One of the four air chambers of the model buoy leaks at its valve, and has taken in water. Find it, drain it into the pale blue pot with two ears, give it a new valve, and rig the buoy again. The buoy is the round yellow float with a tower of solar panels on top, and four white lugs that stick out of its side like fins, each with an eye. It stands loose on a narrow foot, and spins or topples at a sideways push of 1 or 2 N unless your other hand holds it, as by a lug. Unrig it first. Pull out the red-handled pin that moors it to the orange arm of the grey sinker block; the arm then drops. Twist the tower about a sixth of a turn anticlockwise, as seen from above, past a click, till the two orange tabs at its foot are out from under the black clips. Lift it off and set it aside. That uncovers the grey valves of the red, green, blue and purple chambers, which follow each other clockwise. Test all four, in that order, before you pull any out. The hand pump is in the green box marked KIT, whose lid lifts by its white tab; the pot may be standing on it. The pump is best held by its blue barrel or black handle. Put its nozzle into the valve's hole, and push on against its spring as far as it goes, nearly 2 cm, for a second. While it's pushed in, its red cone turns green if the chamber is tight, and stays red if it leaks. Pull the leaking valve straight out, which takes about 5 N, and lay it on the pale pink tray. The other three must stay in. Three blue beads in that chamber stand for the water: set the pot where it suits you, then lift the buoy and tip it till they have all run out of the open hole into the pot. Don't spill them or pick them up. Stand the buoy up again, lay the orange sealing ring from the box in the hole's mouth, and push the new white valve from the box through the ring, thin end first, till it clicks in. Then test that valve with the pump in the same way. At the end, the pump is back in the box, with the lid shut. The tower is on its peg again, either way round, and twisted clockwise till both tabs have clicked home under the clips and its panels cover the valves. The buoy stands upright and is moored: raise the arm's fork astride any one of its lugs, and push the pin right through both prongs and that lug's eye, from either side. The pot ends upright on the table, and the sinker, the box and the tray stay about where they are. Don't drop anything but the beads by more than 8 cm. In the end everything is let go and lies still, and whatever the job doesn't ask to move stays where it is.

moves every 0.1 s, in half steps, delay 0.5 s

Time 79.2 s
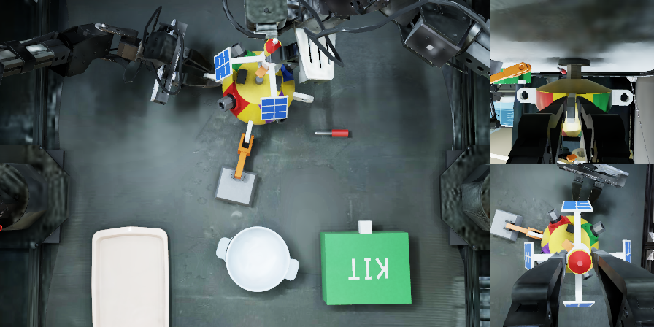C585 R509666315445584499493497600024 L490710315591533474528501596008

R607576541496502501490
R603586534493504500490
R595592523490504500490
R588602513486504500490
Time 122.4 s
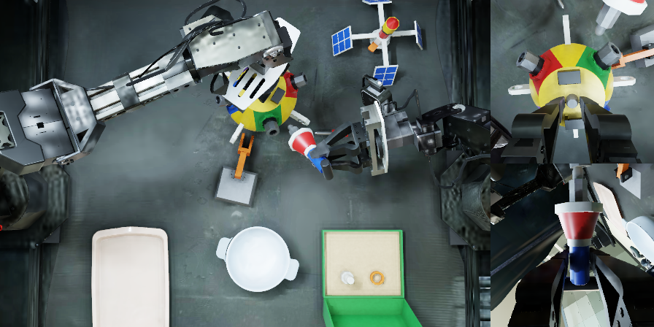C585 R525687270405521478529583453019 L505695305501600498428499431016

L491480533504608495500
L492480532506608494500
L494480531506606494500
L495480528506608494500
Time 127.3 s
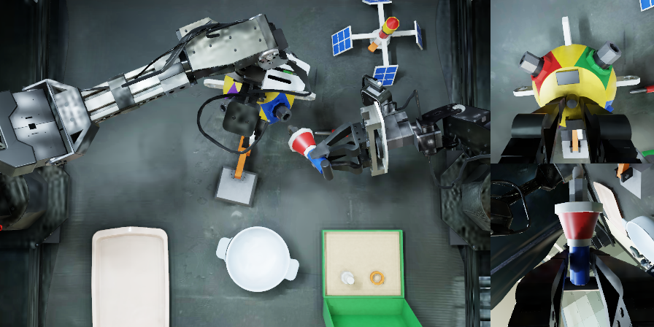C585 R525687270405521478529583453019 L509697306497600503596504473016

R503508522502496496490
R498504508
R498500504
R499500506
R497498507
R497500507
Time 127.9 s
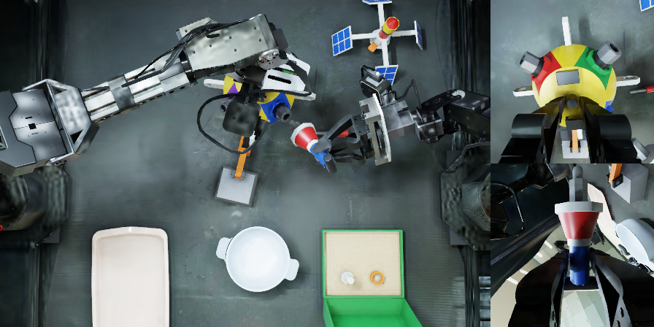C585 R527690273407525472535584459019 L509697306497600503596504473016

R499502506
R499498503
hold
hold
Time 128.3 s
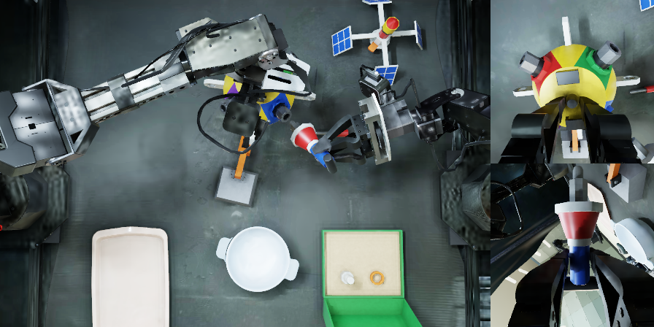C585 R527690272408525471536584459019 L509697306497600503596503473016

hold
R502498503498496501490
R504494507498492504490
R502498511498494504490
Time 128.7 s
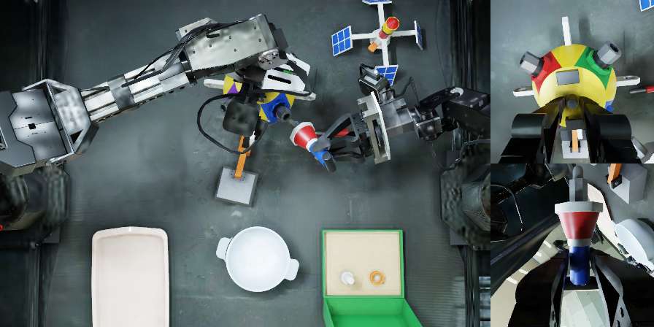C585 R527690273408525472536584458019 L509697306497600503596503473016

R498506511
R493508507
R492510510
R491508508
R492508510
R490510514
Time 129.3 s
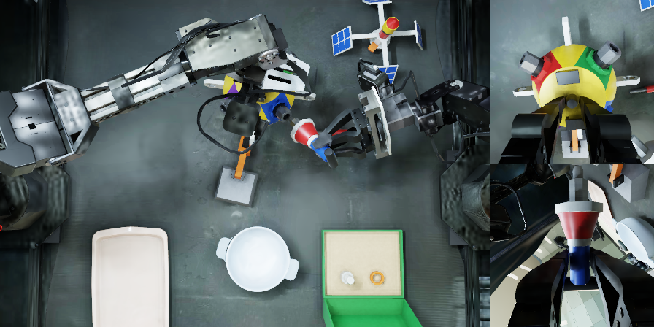C585 R527689275408524469536584458019 L509697306497600503596503473016

R488512518
R486514519
R484518523
R485516525
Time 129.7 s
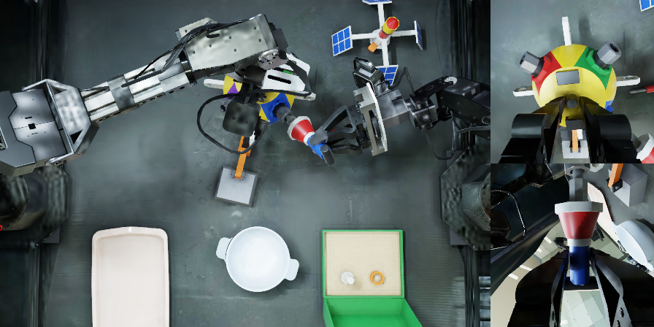C585 R526691276408524468536583458019 L509697306497600503596504473016

R487514523 L503498498
R491510518
R493506514 L505498497
R497506509 L502498496
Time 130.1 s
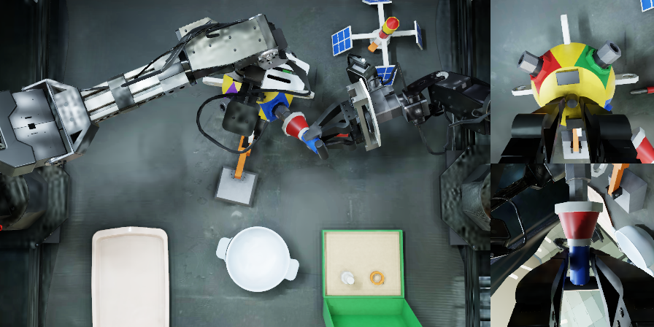C585 R524693278408524468536583458019 L508697306497600503596504473016

R498502508 L502500496
R499502506 L504498495
R500502507 L503500498
R500502507 L507498496
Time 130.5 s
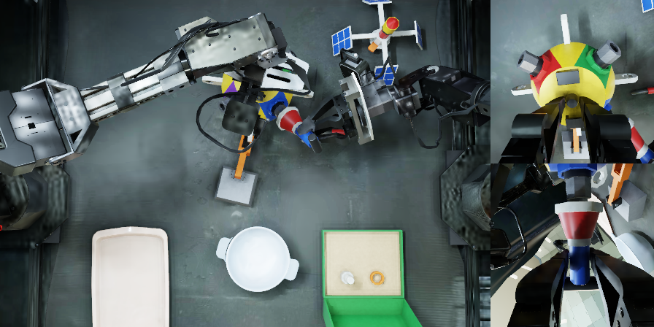C585 R522695281408523467536584459019 L508697306497600503596504473016

R500502507 L504500495
R500500507 L502500496
R500500507 L503500498
R500500507 L503502498
R500502507 L503500498
R500502507
R500502507 L502500496
R500500507
R500500507 L502500496
R500502507
R500500507
R500500507
R499498506
R499500506
R512486489
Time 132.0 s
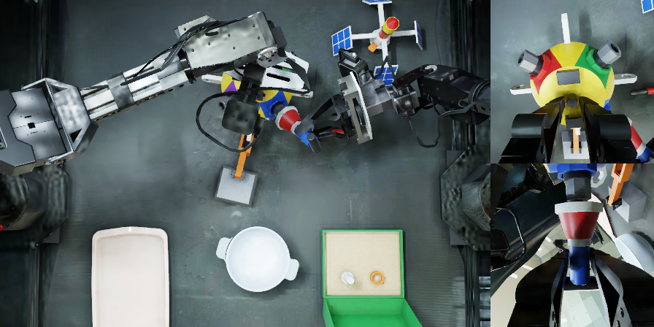C585 R521695281409523467536584459019 L508697307497600503596504473016

R524474474
R534460458
R537460451
R530466455 L497504502
R525472462 L494504506
R514484471 L492492510
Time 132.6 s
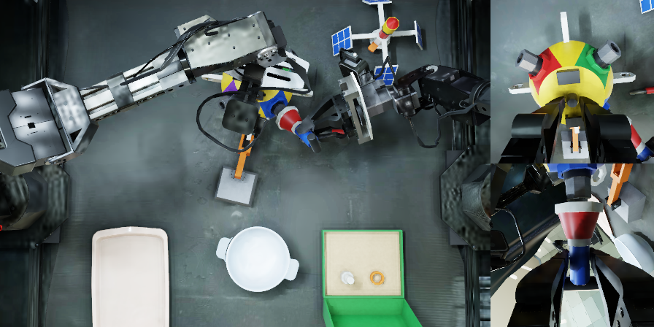C585 R523694280408524468536584459019 L509696306497600502596503473016

R510496479 L492480513
R505502482 L493476514
R506502484 L495480513
R506502484 L495492513
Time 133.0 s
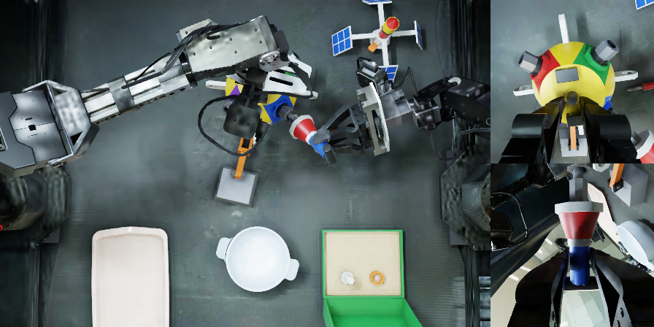C585 R527688275407523470535584458019 L510696304498600502596502472016

R505502482 L493502514
R503500486 L495510513499472503500
R502498492 L493514514499446503500
R499498496 L492514513499422503500
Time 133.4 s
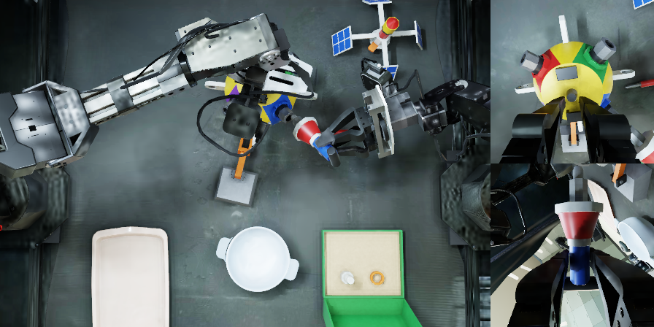C585 R528688275407523470534584459019 L510692304498600502596502472014

L493516512498410504500
L496516512498404504500
L497518509498402504500
L497520509498402504500
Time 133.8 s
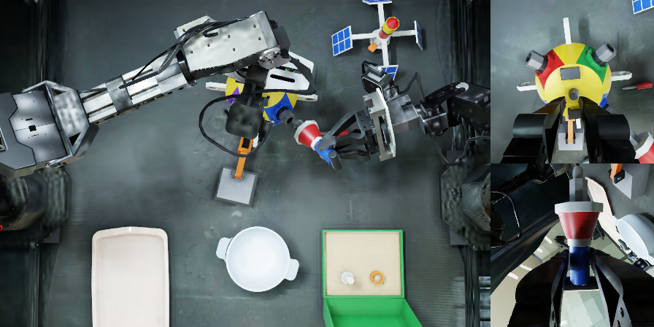C585 R529688273408524469535584459019 L510691305498600502598502481014

L497518509498404504500
L497518509498414504500
L495520511498424504500
L495526511498444504500
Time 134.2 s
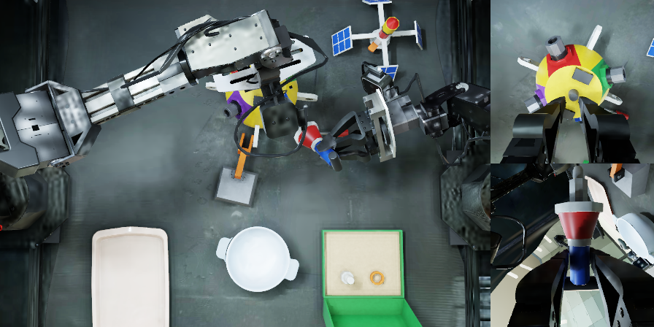C585 R529688273408523469535584459019 L511691306497600501593502537014

L496530512499460503500
L496536512499476503500
L493542512499488506500
L492534513499496506500
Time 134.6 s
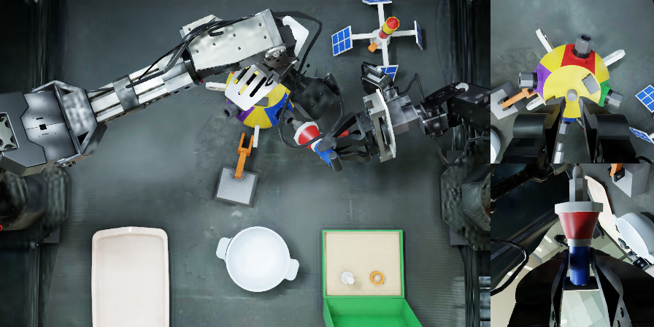C585 R529688273408523469535584459019 L511691308497600499558502581014

L491528511499496506500
L492524513
L492522513
L492522513
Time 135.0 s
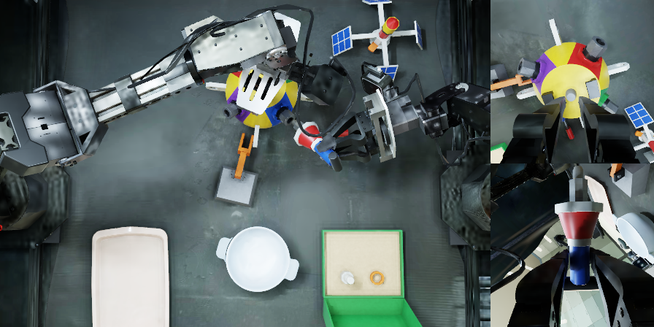C585 R529688273408523469535584459019 L511693309498600499539502592014

L492520513
L492518513
L494514509
L494514509
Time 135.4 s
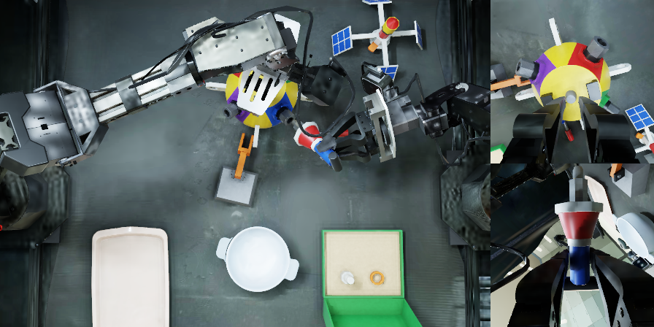C585 R529688273408523469535584459019 L511694309498600499539502592014

L492514510
L494514509
L492516510
L495512511
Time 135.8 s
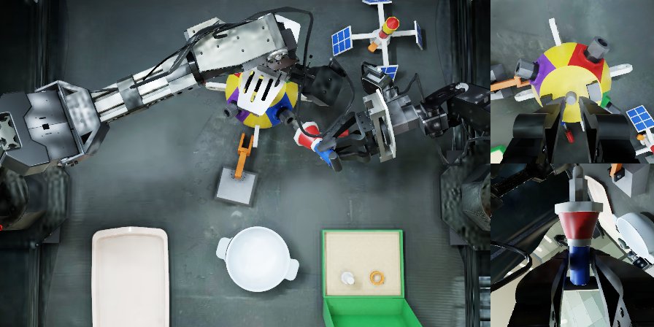C585 R529688273408523469535584459019 L511694309498600499539502592014

L492514510
L494514509
L492514510
L494512509
L492514510
L496506505499498503520
L501500497500500500520
L500496500500500500512
L501494502
L501492502500528500500
L503492501500556500500
L502494503500586500500
L504494502502602499500
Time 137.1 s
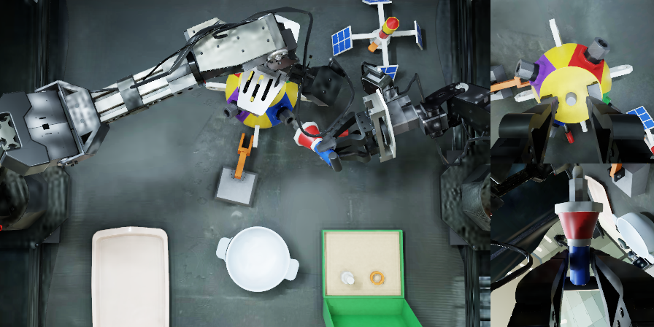C585 R529688273408523469535584459019 L511695309497600499539502592033

L504494502502608499500
L503492501502608499500
L501490497503596501500
L499488498502584499500
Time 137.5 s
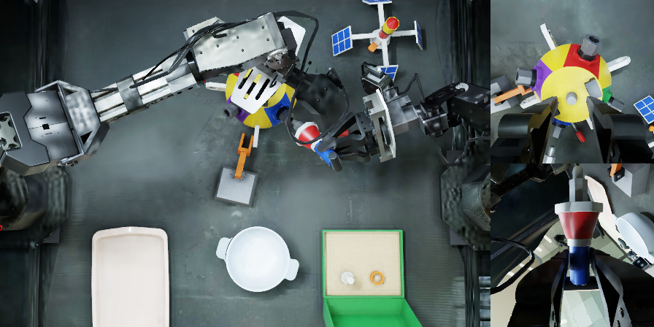C585 R529688273408523469535584459019 L511694308496600499565503576033

L497486499502562499500
L496486501502544499500
L497486502502522499500
L496490501500510500500
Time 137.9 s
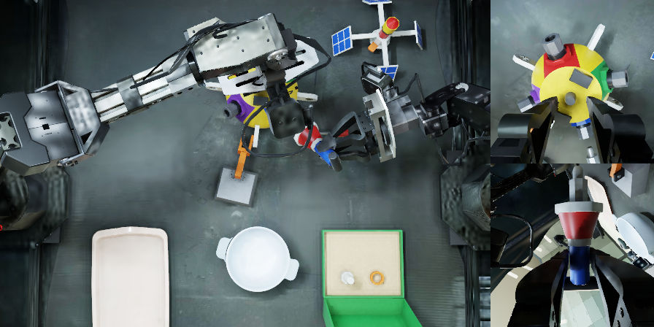C585 R529688273408523469535584459019 L512694306496600501598504518033

L497486502
L497488502
L499488503
L498488501
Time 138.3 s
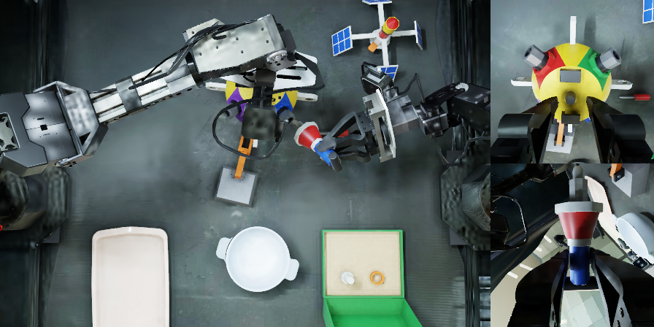C585 R529688273408523469535584459019 L511694305496600502599504489033

L499488503
L499488503
L500494500
L500496500
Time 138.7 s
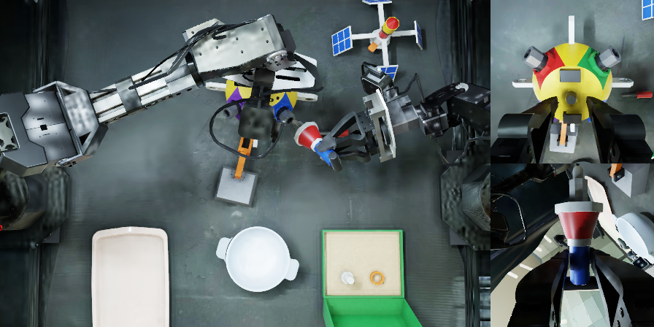C585 R529688273408523469535584459019 L511694305496600502599504486033

hold
hold
hold
hold
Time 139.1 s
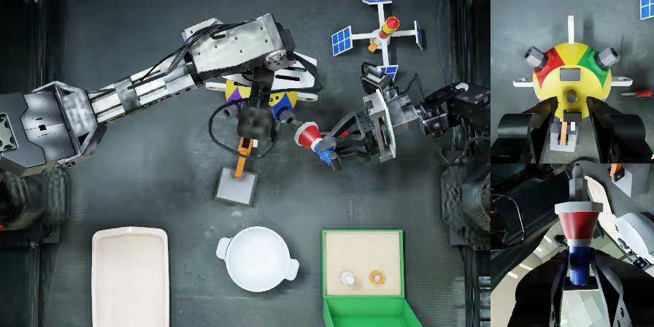C585 R529688273408523469535584459019 L511693304496600502599504486033

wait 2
L498510501
L499516498
L497520499
L499524498
L499520498
L499518498
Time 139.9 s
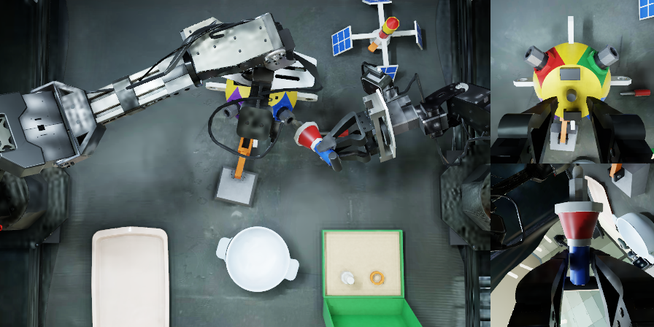C585 R529688273408523469535584459019 L511693304497600502599503486033

L499512498
L499508498
L497506499500498500486
L497506499501500502486
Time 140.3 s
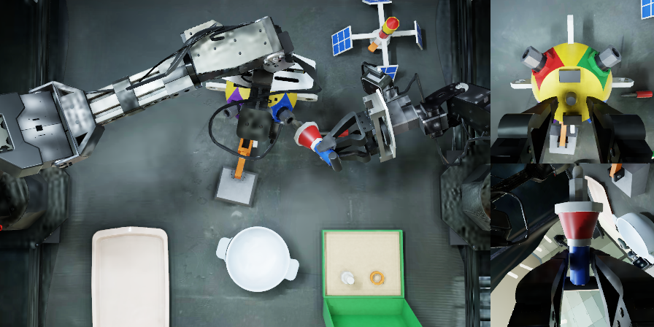C585 R529688273408523469535584459019 L511695304497600502599503486033

L497504499501500502492
hold
hold
hold
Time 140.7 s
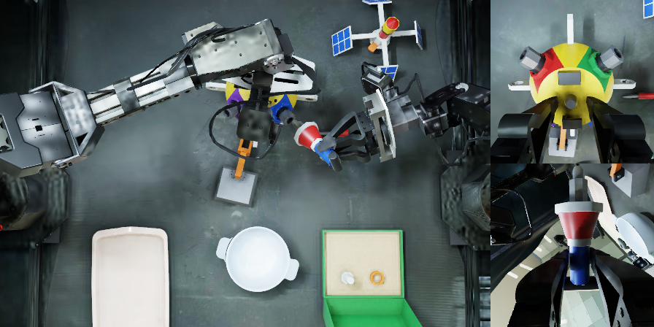C585 R529688273408523469535584459019 L511697304497600502599503486031

L502502499500500500479
L500500500500500500479
L500502500500498500485
L500500500500500500485
L502500499500500500485
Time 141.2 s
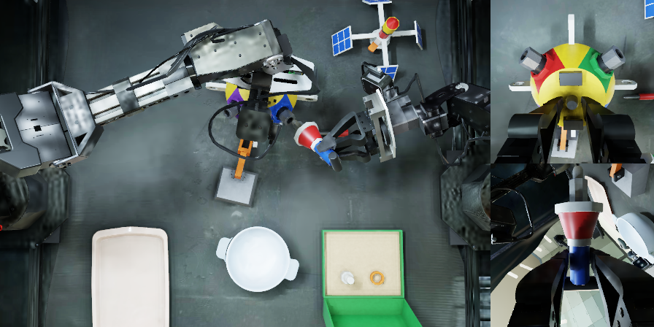C585 R529688273408523469535584459019 L510697304497600502599503486020

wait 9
R498502497498502501490 L500490500
R496504491499506503490 L502476499
R495508486501508504490 L501476502
R496508483502508503490 L503476501
R495508486502508503490 L501492502
R496508483501508504490 L503502501
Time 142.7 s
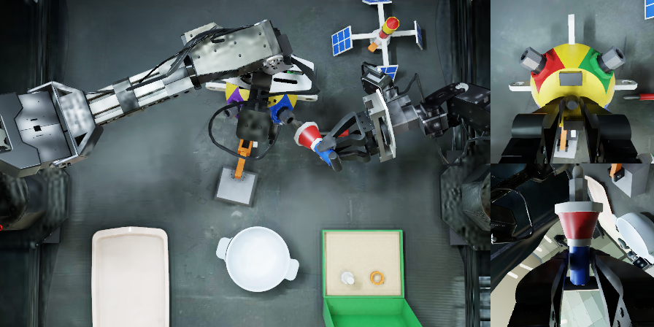C585 R529688273408523469535584458019 L510697304497600502599504486016

R494504485502508506490 L503506501500468500490
R496508483501508504490 L503510501500438500490
R498506489 L503508498498408501490
R500506493 L504504499499392498490
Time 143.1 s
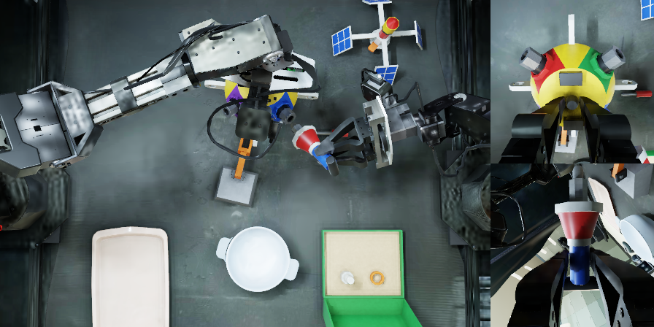C585 R527689271406521473531585457020 L510693305497600502599504486016

R502504499 L504500499499384498490
R502504496 L503500498499382498490
R502504496 L503500498499396498490
R502504496 L506498501499410498490
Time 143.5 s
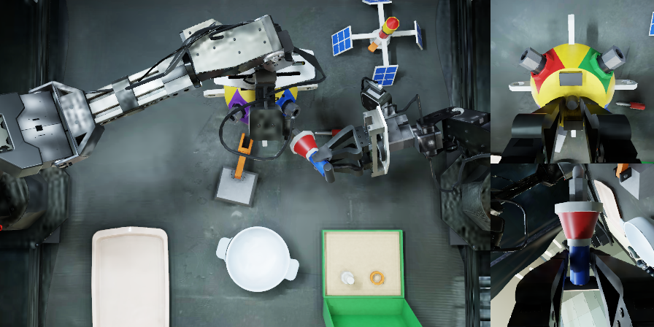C585 R526689269404517478526586456020 L511694306496600501598504521016

R502502496 L504506499500434500490
R502504496 L504512502500452500490
L504516502502476499490
L504522502502492499490
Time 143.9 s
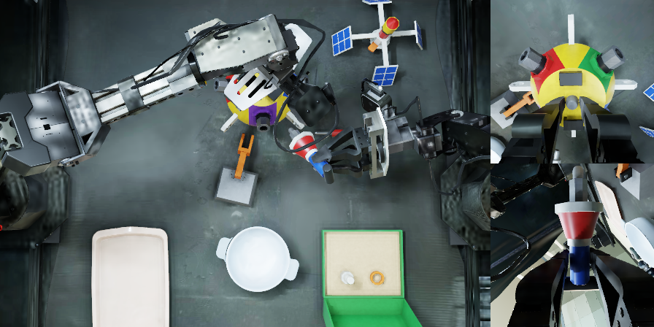C585 R526689269404518478526586455020 L511694308496600499557503582016

L499516503
L499506503
hold
hold
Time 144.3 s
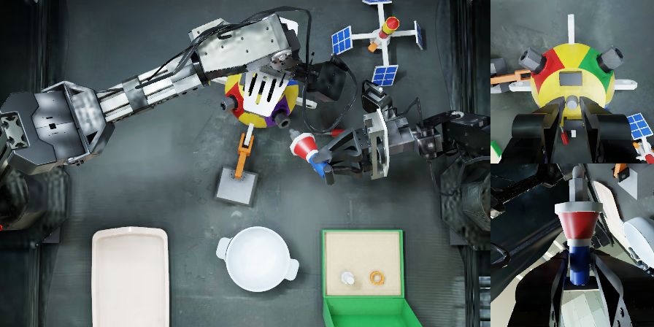C585 R526690268404518478526586456019 L511695309496600498527503596016

hold
hold
hold
hold
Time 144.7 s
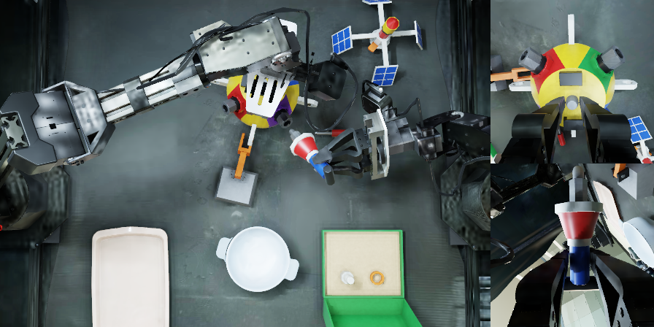C585 R526690268404518478526586456019 L512697309496600498526503596016

R500508507506496501490
R499516513510494500490
R500512514507498500490
R497502514
R497496509
R497496509
R497496509
R495496511
R496494508
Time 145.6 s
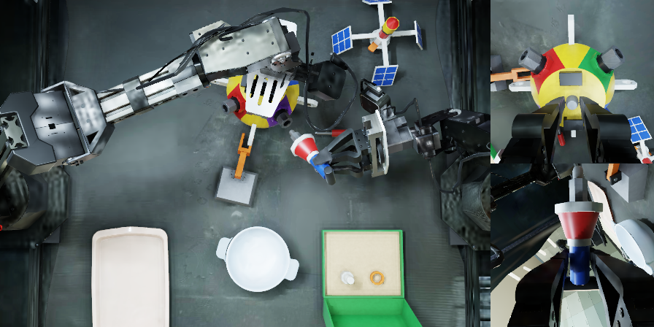C585 R527693268405520476528587460019 L512697309497600498526503596016

R498498504
R499498503
hold
hold
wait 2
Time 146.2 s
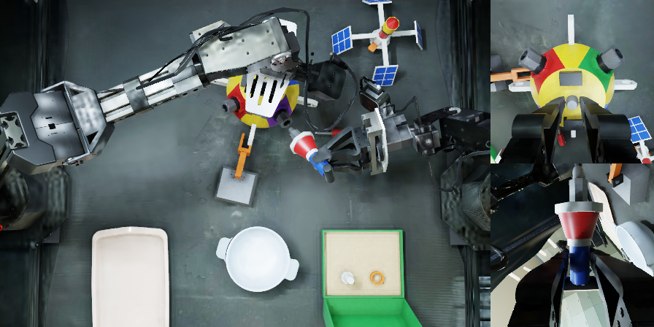C585 R527692269405519476528587460019 L512697309496600498526503596016

R496502505
R493506507
R492508510
R492508510
R492506513
R492506513
R491510516
R490512517
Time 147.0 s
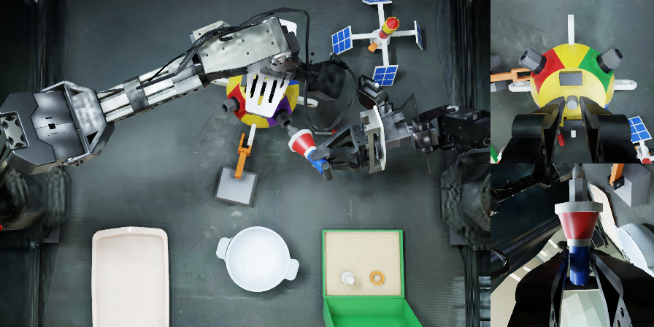C585 R526693270405519476527587460020 L512697309496600498526503596016

R486514522
R486516522
R486518522
R487514521
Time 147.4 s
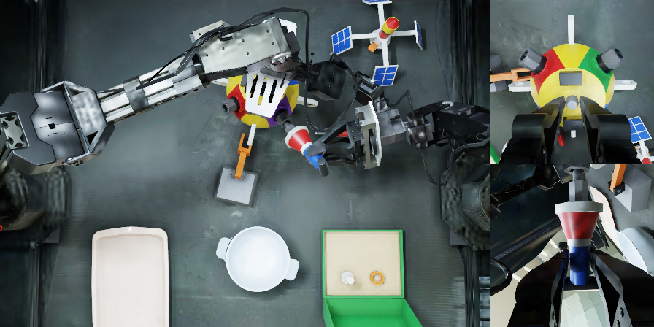C585 R524694273405519476527587460020 L512697309496600498526503596016

R490512514
R493510512
R496508512
R498508511 L504500495
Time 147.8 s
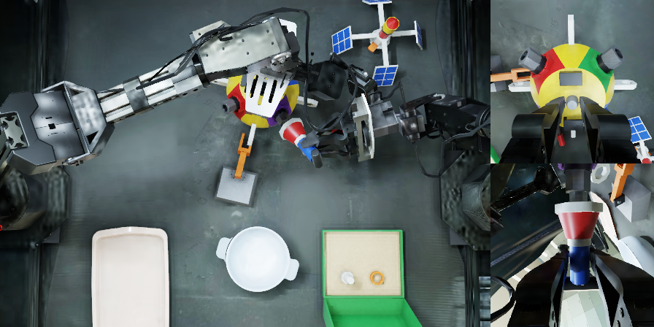C585 R522696277405519476527588460020 L511697309496600498526503596016

R500508510 L504500495
R501508512 L502500496
R501508509 L503502493
R501508509 L502500496
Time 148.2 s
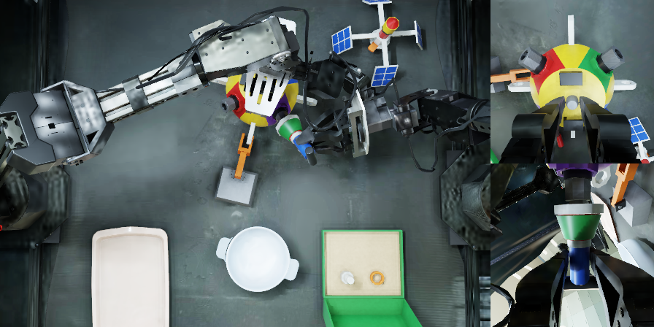C585 R520697277405518475527588460019 L511697310496600499526502597016

R501508509 L504500495
R501508509 L502500496
R501508509 L502500496
R501508509 L504500495
R501510509 L503500493
R501508509 L502500496
R501508509 L504500495
R501508509 L502500496
R501508509 L502500496
R501508509 L502500496
R501508512 L502502496
R501508509 L502500496
R501508509 L502502496
R501508509
R501508512
R513498491
R525486473
R535476459 L502500496
R538470450
R532476459
R526482463
R516492474
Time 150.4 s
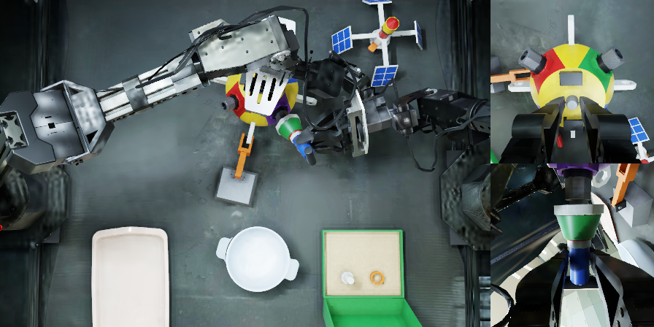C585 R521696276405518475527588461019 L511697310496600499526502597016

R509498482 L496500505
R507504488 L496486508
R505504489 L498470504
R505504489 L498468504
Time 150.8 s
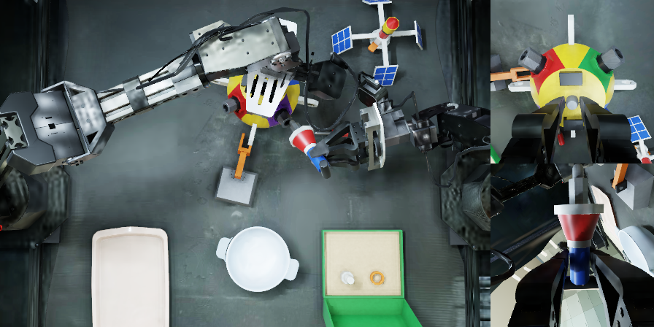C585 R526692271404519477526588461019 L512697309497600498526502596016

R505504489 L498468508
R504502492 L500480510
R501502494 L500488510
L500496510501524497490
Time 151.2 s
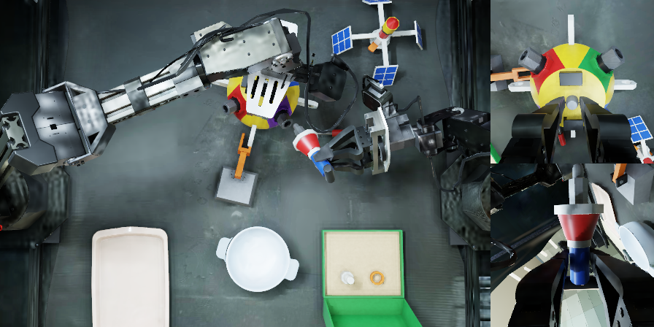C585 R527691270404519477526588461019 L511697308495600498527504596016

L498500511501552497490
L497496509501580497490
L494494509502594499490
L495486511502600496490
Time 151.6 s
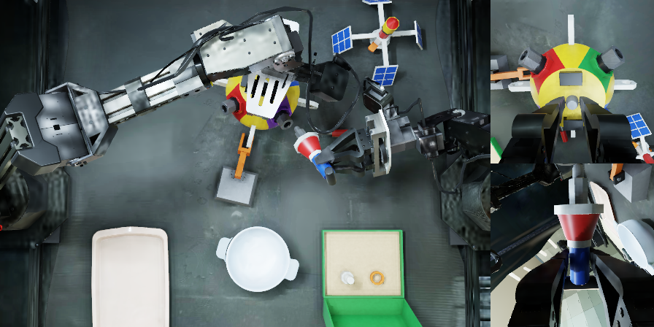C585 R528691268405519477527588460019 L512694308495600498527504596016

L497480509502602496490
L494476509504602495490
L493476507504604495490
L494472506501592494490
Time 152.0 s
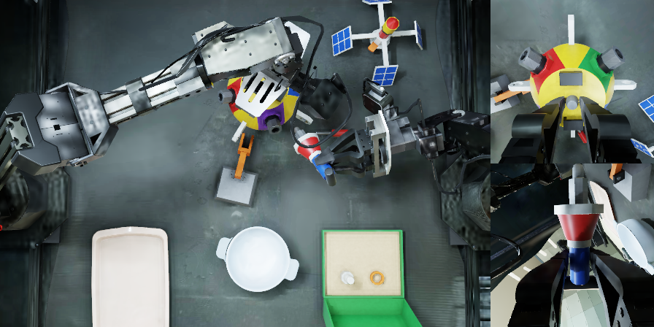C585 R527691268405519477527588460019 L513696307494600498561505579016

L494474506501580494490
L493482507501556494490
L492486510501540494490
L491492511502520496490
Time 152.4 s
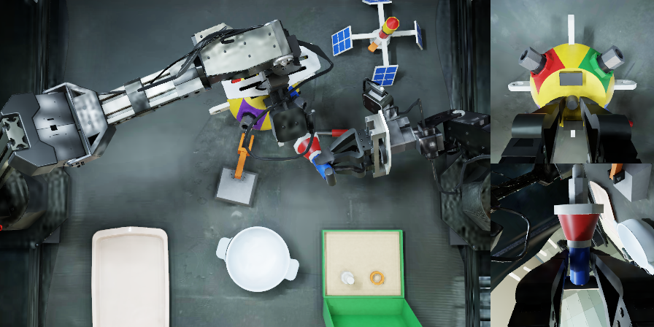C585 R527691268405519477527588460019 L512697305494600501599506515016

L491500511501506497490
L492498510
L492498513
L492496510
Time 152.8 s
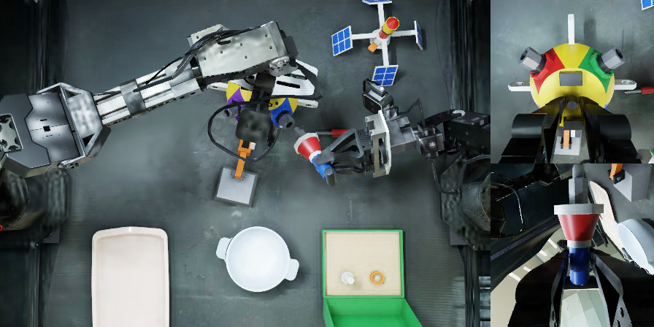C585 R527691268405519477527588460019 L511697303495600502597505476016

L492496510
L492498510
L494498509
L494498509
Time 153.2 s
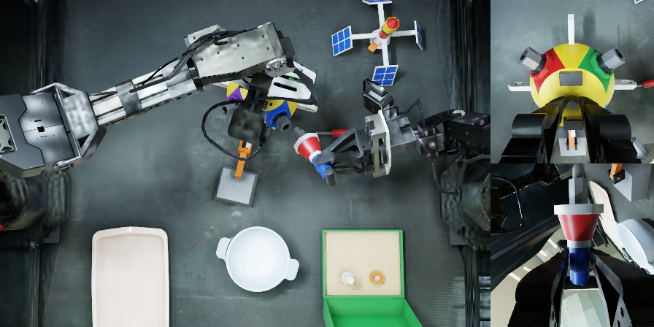C585 R527691268405519477527588460019 L511697303497600502595504470016

L494496509
L494498509
L494500506
L496498505
L497498507
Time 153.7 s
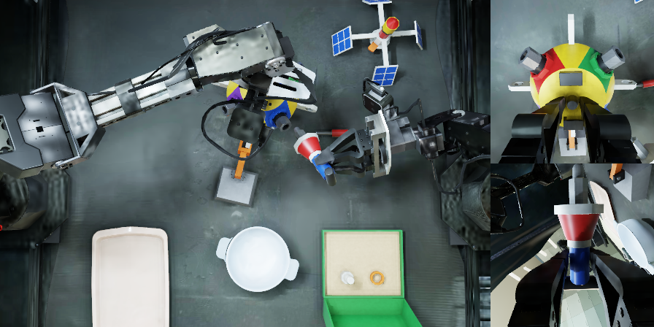C585 R527691268405519477527588460019 L511697303497600502595503470016

L497496507
L498498504
L498498504
hold
hold
